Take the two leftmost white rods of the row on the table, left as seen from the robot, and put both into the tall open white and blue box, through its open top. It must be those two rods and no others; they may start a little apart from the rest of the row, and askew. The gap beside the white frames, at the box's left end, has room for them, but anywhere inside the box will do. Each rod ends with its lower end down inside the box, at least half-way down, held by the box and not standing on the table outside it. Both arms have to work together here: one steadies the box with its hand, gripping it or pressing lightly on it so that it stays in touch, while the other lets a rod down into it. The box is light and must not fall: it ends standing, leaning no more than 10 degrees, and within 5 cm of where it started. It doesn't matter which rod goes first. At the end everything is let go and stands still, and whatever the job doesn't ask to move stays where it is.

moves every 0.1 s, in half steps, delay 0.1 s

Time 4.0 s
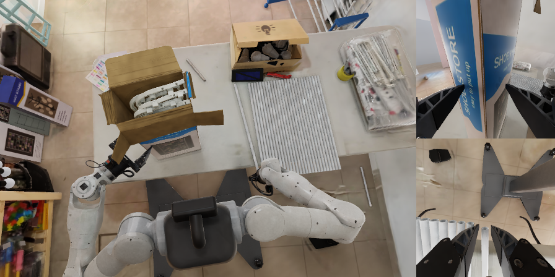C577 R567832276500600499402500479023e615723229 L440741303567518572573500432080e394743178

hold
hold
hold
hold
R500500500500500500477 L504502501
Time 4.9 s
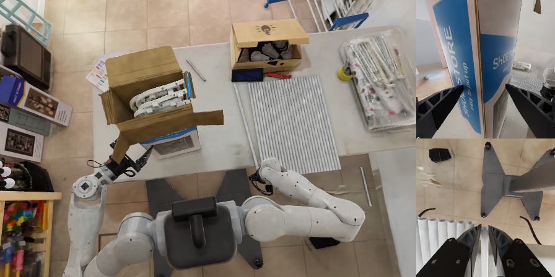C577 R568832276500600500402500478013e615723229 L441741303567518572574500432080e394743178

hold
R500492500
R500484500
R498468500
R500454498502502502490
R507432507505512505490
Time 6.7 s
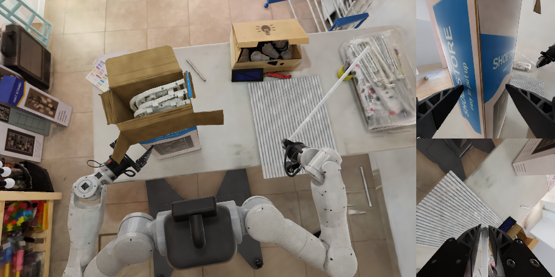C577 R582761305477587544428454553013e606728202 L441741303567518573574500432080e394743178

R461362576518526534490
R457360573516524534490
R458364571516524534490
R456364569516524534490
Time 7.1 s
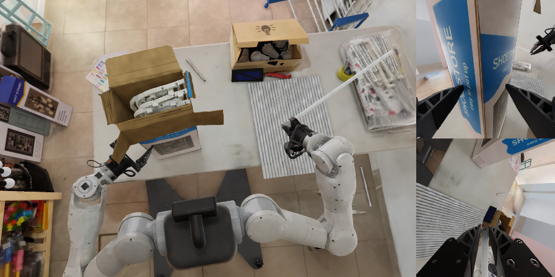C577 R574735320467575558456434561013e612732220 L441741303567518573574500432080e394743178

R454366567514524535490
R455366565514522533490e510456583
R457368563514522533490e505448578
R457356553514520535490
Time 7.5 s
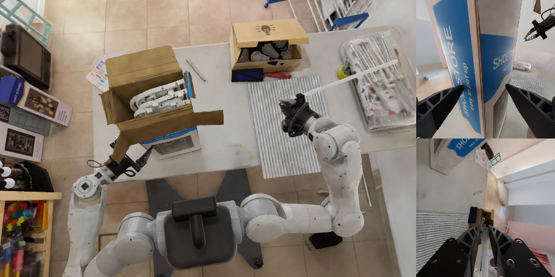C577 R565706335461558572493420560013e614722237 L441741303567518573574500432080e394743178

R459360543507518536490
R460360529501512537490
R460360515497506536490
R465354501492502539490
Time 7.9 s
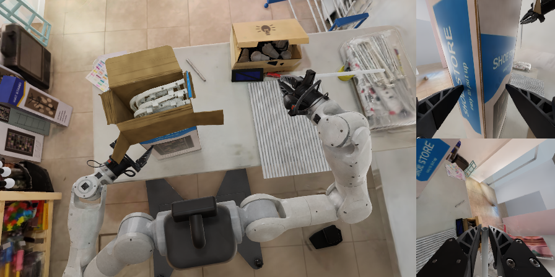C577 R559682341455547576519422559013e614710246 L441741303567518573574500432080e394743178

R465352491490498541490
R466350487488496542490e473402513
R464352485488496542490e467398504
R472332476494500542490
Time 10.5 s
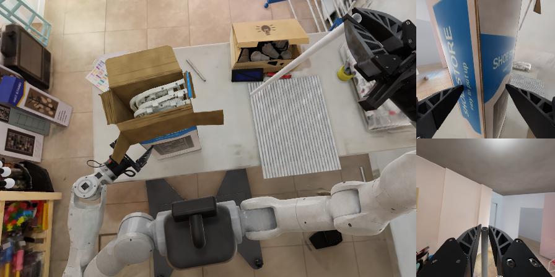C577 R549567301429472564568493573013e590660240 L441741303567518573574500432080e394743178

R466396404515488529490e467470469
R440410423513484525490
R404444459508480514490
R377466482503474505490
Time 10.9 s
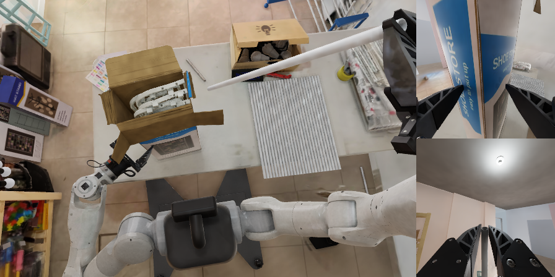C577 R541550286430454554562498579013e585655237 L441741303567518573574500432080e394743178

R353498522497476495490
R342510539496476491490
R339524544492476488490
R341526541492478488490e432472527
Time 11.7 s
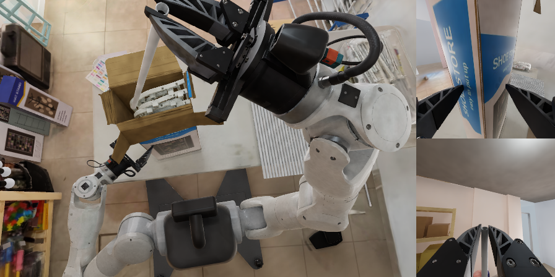C577 R481555293411466531534496594013e563646246 L441741303567518573574500432080e394743178

R388550511498494481490
R389558517496494481490
R397562529494496480490
R401568538492498480490
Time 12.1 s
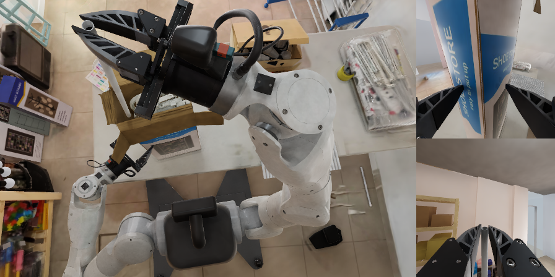C577 R460566295406478527529494595013e553645250 L441741303567518573574500432080e394743178

R410582544491500482490
R416594545489500482490
R430610544489500484490
R439620541489498484490
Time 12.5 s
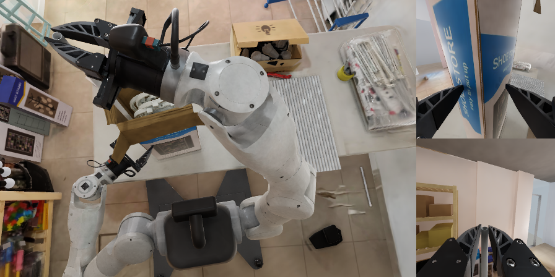C577 R445581302405490528529496596013e548645253 L441741303567518573574500432080e394743179

R456636538489498484490
R470634539489498486490 L502500500
R481644535489496484490
R491644537489496484490
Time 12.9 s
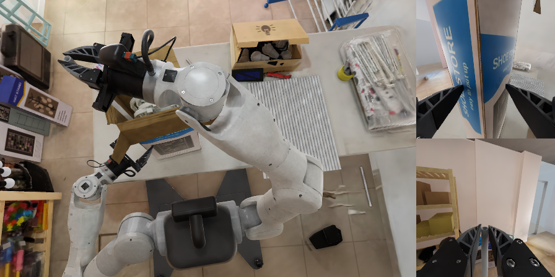C577 R436608309404503526526500596013e553647256 L441741303567518572574500432080e394743179

R496650530488496477490
R499648524489496471490
R501648516489498463490
R502648513488500459490e494508521 L502500500
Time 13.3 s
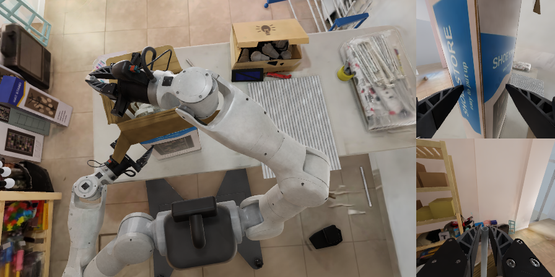C577 R434638314405523523524502597013e557649260 L441741303567518572573500432080e394743179

R501644506489500453490e476504518
R500646502488500449490
R498632502488500449490
R498622502488500449490
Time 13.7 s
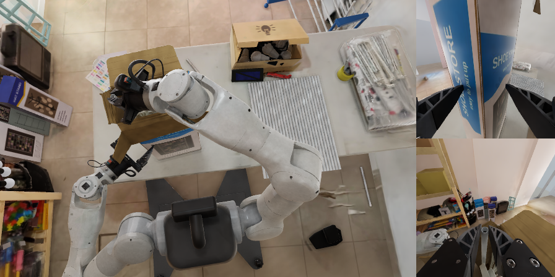C577 R436670314421559518524503597013e551649263 L441741303567518572574500432080e394743179

R497604504490500455490
R495592503493500462490e426498494
R495568503495500473490e438496484
R498550502498502479490
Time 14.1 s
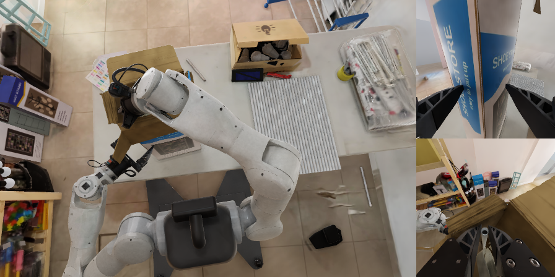C577 R436687314438578513525503597013e540649264 L441741303567518572574500432080e394743179

R498530500498500487490
R500522502500500492490
R499512504e479494480
R502506502e482494478
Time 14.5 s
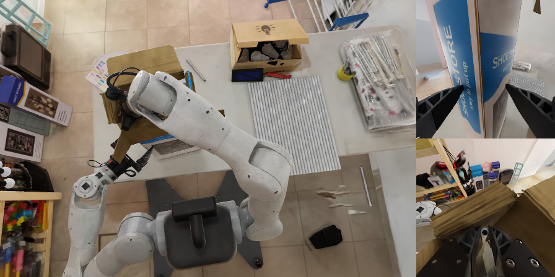C577 R436692314445582512525502597013e534649262 L441741303567518572574500432080e394743179

hold
hold
hold
hold
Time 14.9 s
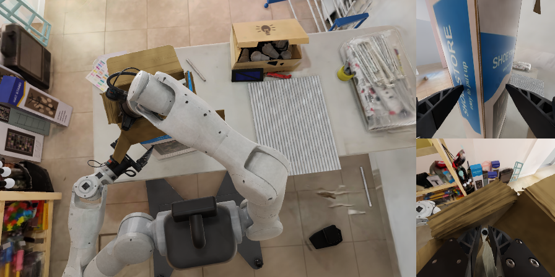C577 R436693314445583513525502597012e533649260 L441741303567518572574500432080e394743179

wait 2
R500500502500500500514
R500500500500500500511
R500500500500500500508
hold
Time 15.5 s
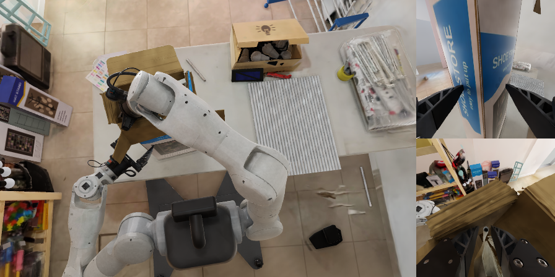C577 R436693314446583513525501597023e532649260 L441741303567518572574500432080e394743179

hold
hold
R502490500
R506480499
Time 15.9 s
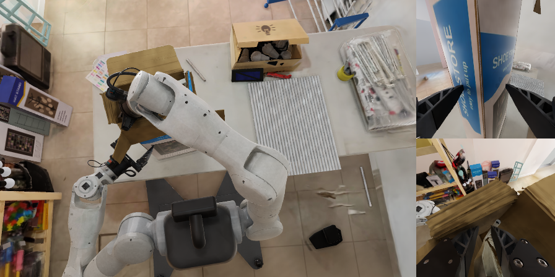C577 R436692314446583513525501597023e532648260 L441741303567518572574500432080e394743179

R514460501
R520442500e491490472
R540420504505504505500e504484456
R556412507511506504500
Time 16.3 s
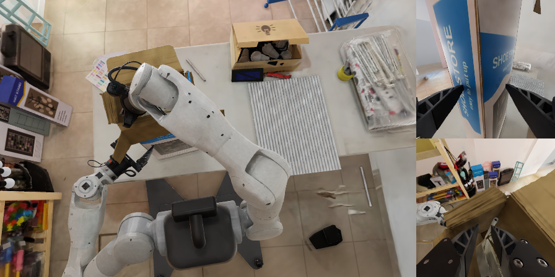C577 R440685314445583512526503597023e533648257 L441741303567518572574500432080e394743179

R578410507514510511500
R599414517519514516500
R621424517526516515500e584480412
R633432518530516514500e585490400
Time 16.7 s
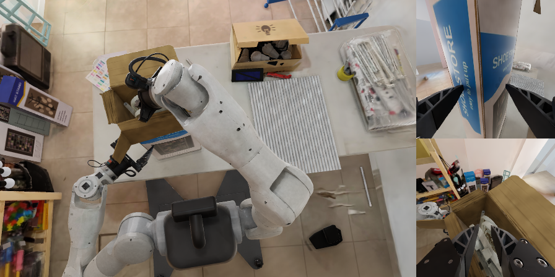C577 R456670318442577526533493594023e544644247 L441741303567518572574500432080e394743179

R642448515536516503500
R642460515537514497500
R644480514537510489500
R644494514536508481500
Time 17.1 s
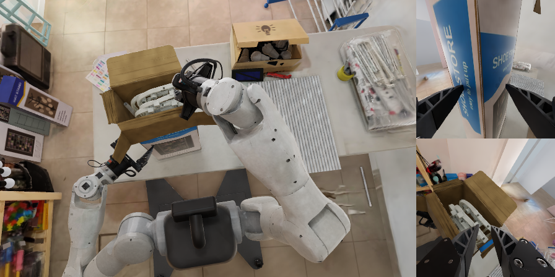C577 R489662324449567553542466584023e562645229 L441741303567518572574500432080e394743179

R640514513532506472500
R637528510529504465500
R631548509524500460500
R625560508519498455500
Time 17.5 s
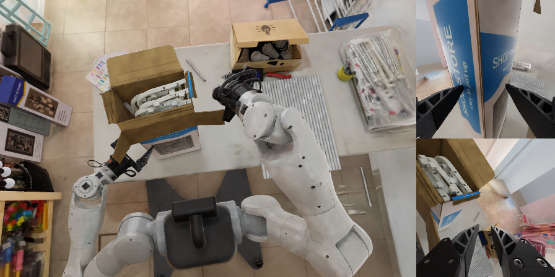C577 R518668328468565569532438572023e574651219 L441741303567518572574500432080e394743179

R615576504513494456500
R606584502508490457500e557542478
R592600497501484462500e563546490
R576612494496478467500
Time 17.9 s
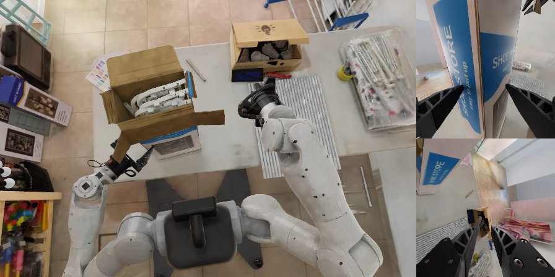C577 R542686329486568572504427569023e583657213 L441741303567518572574500432080e394743179

R563624488490474469500
R554630484485470471500
R550636485483470472500e550542516
R548636485481470472500e548540524
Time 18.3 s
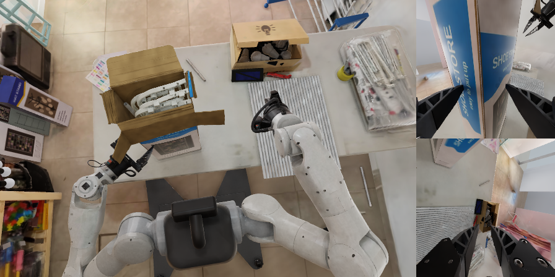C577 R554709328490575565476435572023e591664213 L441741303567518572574500432080e394743179

R544638484481468474500
R548638485481468472500
R548642485479470471500
R548642485479470471500e523516549
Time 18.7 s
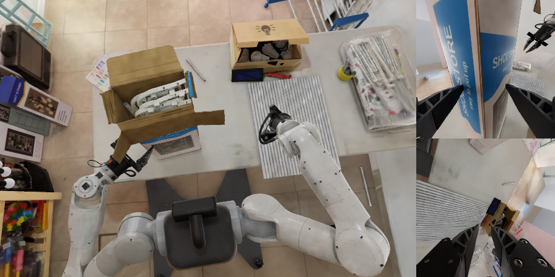C577 R567740325496585552444455570023e598669220 L441741303567518572574500432080e394743179

R547644481479468471500e526520556
R539644477478468475500
R532638459478466479500
R525634444475462481500
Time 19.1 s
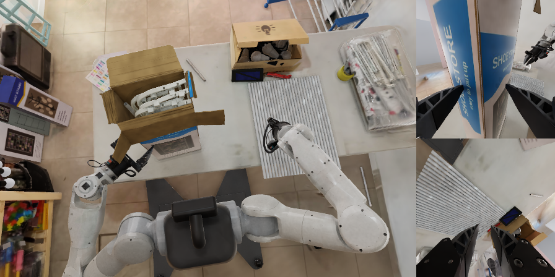C577 R576764322503591542423475559023e601671228 L441741303567518572574500432080e394743179

R511624423474458487500
R497620408473456493500
R492614396473454495500
R487610388473452495500
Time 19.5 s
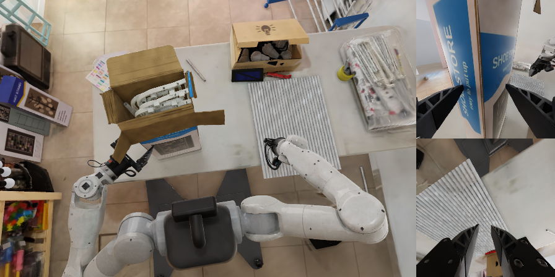C577 R579789307501596527406492534023e603674236 L441741303567518572574500432080e394743179

R485606387472454497500
R485604389470456498500
R486590404474462497500
R487576418480470498500
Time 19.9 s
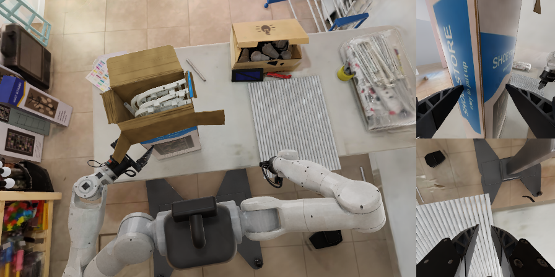C577 R577811284500600507400500498023e606681243 L441741303567518572574500432080e394743179

R491552443485480501500
R493534462490488500500
R497518483496494499500
R495508493
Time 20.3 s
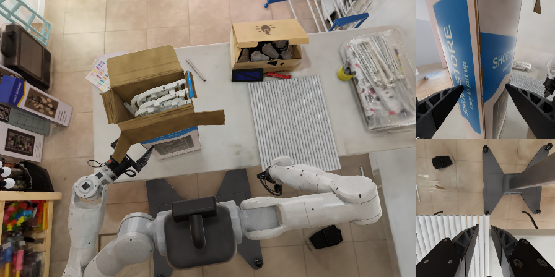C577 R575818276500600500401500488023e609687247 L441741303567518572574500432080e394743179

hold
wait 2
R498510498
R496516497
R491532496
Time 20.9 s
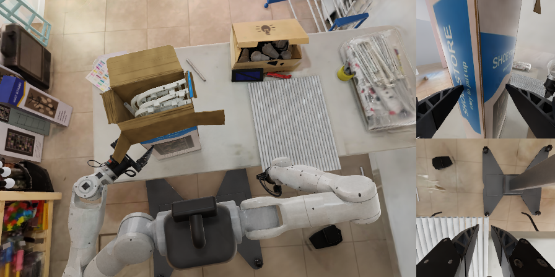C577 R575819275500600500401500487023e609689247 L441741303567518572574500432080e394743179

R489544496
R486542497
R488536498499502504500
R490526498
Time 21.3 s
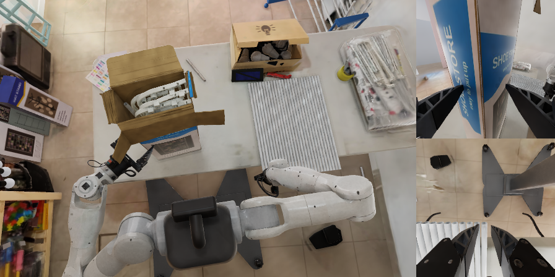C577 R574827275500600500401500488023e612697248 L441741303567518572574500432080e394743179

R492522498
R494518499
R494516499
R496510501
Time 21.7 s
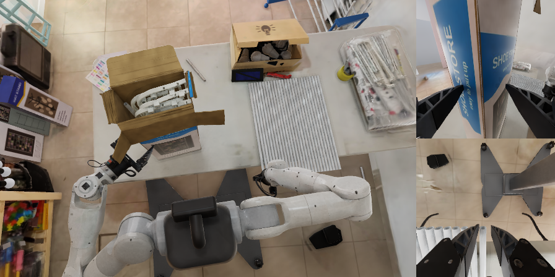C577 R573831274499600500401499488023e613702248 L441741303567518572574500432080e394743179

R496506501
R498504502
hold
hold
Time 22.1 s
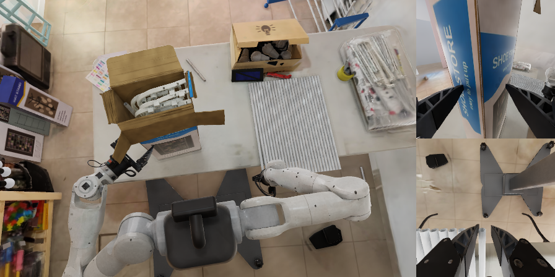C577 R572832274499600500401499488023e613704248 L441741303567518572574500432080e394743179

hold
hold
R500500500500500500478
R500500500500500500478
R500500500500500500488
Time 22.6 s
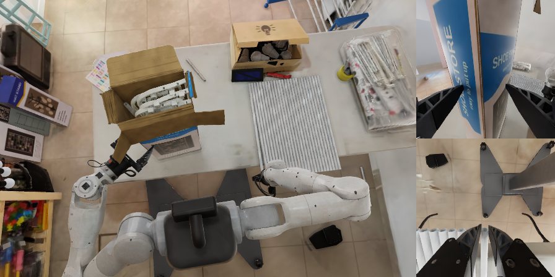C577 R572832274499600500401499488013e613704248 L441741303567518572574500432080e394743179

R500500500500500500488
R500500500500500500488
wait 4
R500492500
R500484500
R502466502
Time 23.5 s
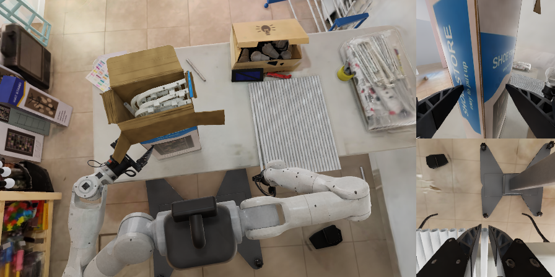C577 R572832274499600499401499488013e613703248 L441741303567518572574500432080e394743179

R503450507502502500490
R513426519508510502490
R519408526511516504490
R537392540517526507490
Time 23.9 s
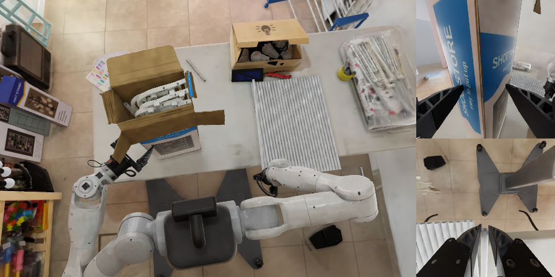C577 R572821275496600501400496493013e609690246 L441741303567518572574500432080e394743179

R545382552521534508490
R557372564527542509490
R558368570530548514490
R557364574530550514490e422424409
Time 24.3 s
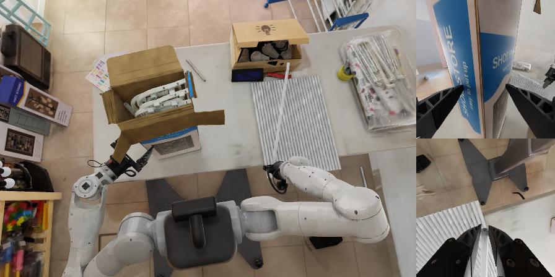C577 R578798284487598517403483519013e597667236 L441741303567518572574500432080e394743179

R551364573530548516490e427444416
R534368568525544519490
R521368569522540523490
R498368573519534526490
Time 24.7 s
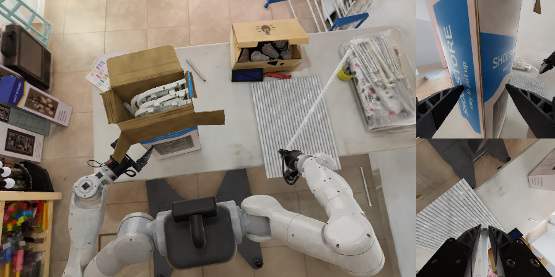C577 R584769300479589540421461547013e583655220 L441741303567518572574500432080e394743179

R484370570517532528490
R473372568514528531490
R469374567512526531490
R469376567510526531490
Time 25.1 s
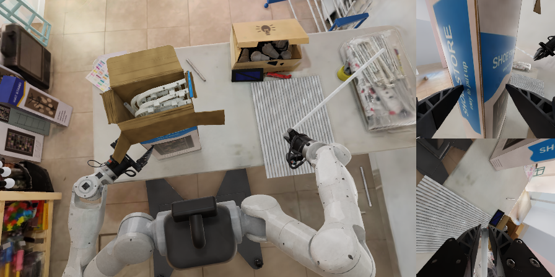C577 R578746313469579552442441556013e574651216 L441741303567518572574500432080e394743179

R469380563508526530490e455480501
R469382563510528531490e459486500
R463376566512526533490
R465378565510526532490
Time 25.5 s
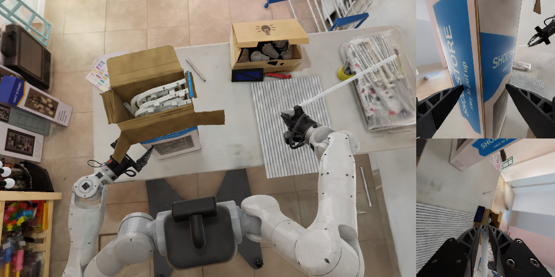C577 R570720326462566565473425560013e565648216 L441741303567518572574500432080e394743179

R467380565508526530490e482496497
R467380555506524532490e512508482
R461366545509518538490
R466364530501514539490
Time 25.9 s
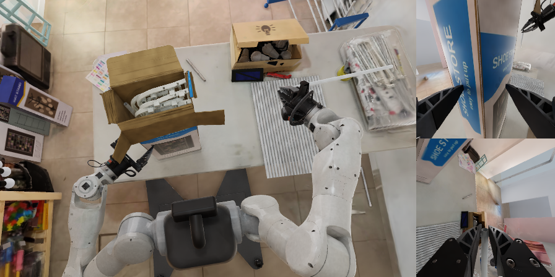C577 R562695339459553575504419559013e561646217 L441741303567518572574500432080e394743179

R470362519497508538490
R473356505494504540490e556518497
R475356493490500543490e565522502
R474346487491496547490
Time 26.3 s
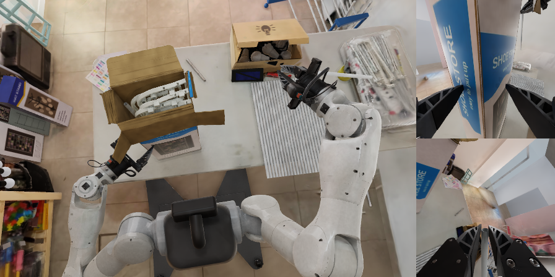C577 R555668341450545574530428563013e566647217 L441741303567518572574500432080e394743179

R476350487491496547490
R476358489489498545490
R477360492487498544490e528504546
R477364492488498542490e524504554
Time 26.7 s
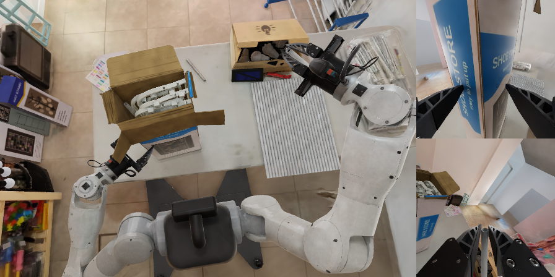C577 R549638338435531570550448570013e572649223 L441741303567518572574500432080e394743179

R480366490487496544490
R483392495489498535490
R486414499493498527490
R487444502495498517490e503502537
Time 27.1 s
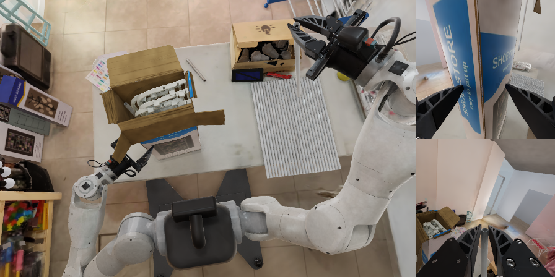C577 R544612335427517566560470574013e574649233 L441741303567518572574500432080e394743179

R491462502496500511490e505504527
R502484502497500507490
R502496502
hold
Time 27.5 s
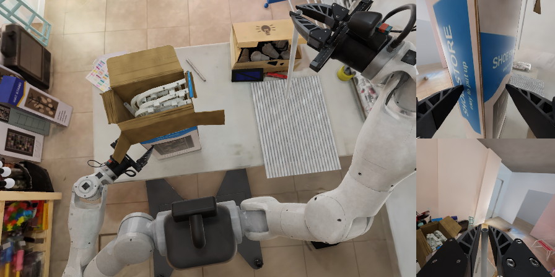C577 R543606335425514565561476575013e574649238 L441741303567518572574500432080e394743179

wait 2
R502488488502500502490
R504476478503500507490
R511446453507502516490
R515426434510502522490
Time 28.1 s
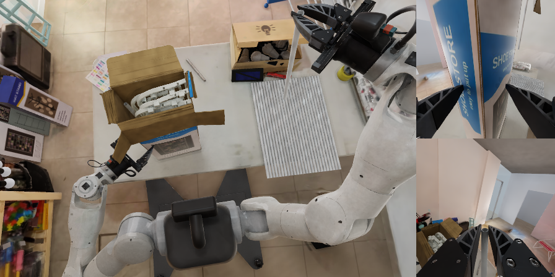C577 R544601332425509566563479575013e575649235 L441741303567518572574500432080e394743179

R518400406515500529490
R523386392516500534490e526516452
R525380383518502534490e523516456
R527376381517500536490
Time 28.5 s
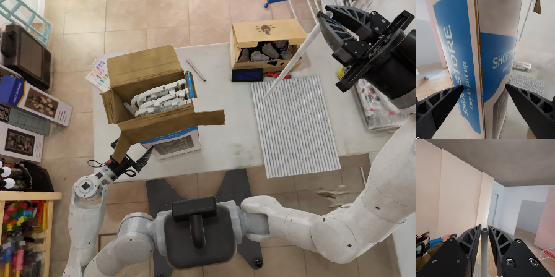C577 R547583315426489566567486573013e577651228 L441741303567518572574500432080e394743179

R517378383517496536490
R506380387518496534490
R472398405515490529490
R444412420513484525490
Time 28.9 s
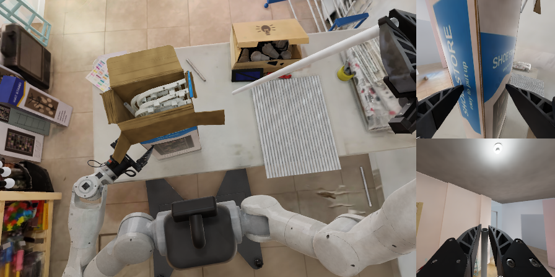C577 R549558293430462561567496574013e577651223 L441741303567518572574500432080e394743179

R404444457508478514490
R377466482503476505490e484488528
R352494518497476495490e481486545
R349510534493472493490
